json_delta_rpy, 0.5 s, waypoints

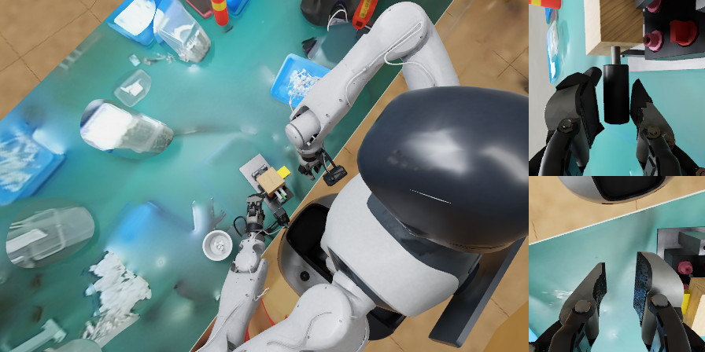R 213 -77 188, -40 11 -91, 24 97 1, 23. L 310 111 131, 51 -75 -41, -51 12 -85, 22. Camera 215 203 1179, 12 -16 -98, -77 -63 1

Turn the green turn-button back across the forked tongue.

{"right": {"position": {"x": 0.6, "y": -0.6, "z": 0.4}, "rotation": {"roll": -0.9, "pitch": -0.3, "yaw": -0.2}, "grip": 0.18}, "left": {"position": {"x": -7.8, "y": 3.3, "z": -13.1}, "rotation": {"roll": 0.3, "pitch": 0.7, "yaw": 0.0}, "grip": 0.07}}
